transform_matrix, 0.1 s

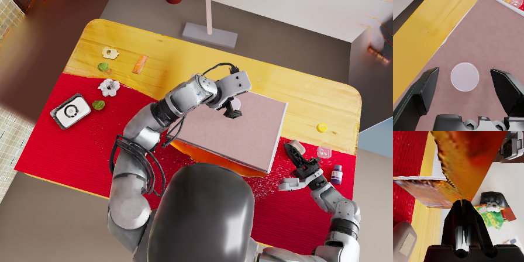R 301 -166 95, 63 77 -2, 4 -1 100, 0. L 366 8 136, 32 -55 -77, -85 -53 2, 69. Camera 57 20 787, 29 10 -95, 30 -95 -1
right matrix: -0.773 0.039 0.633 0.301 0.633 -0.006 0.774 -0.166 0.033 0.999 -0.020 0.095; gripper: 0.000
left matrix: 0.414 -0.850 0.324 0.366 -0.646 -0.526 -0.554 0.008 0.642 0.020 -0.767 0.136; gripper: 0.069

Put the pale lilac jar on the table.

right matrix: -0.771 0.045 0.635 0.299 0.636 -0.007 0.772 -0.167 0.039 0.999 -0.023 0.093
left matrix: 0.409 -0.851 0.329 0.366 -0.647 -0.524 -0.554 0.007 0.644 0.013 -0.765 0.138; gripper: 0.070
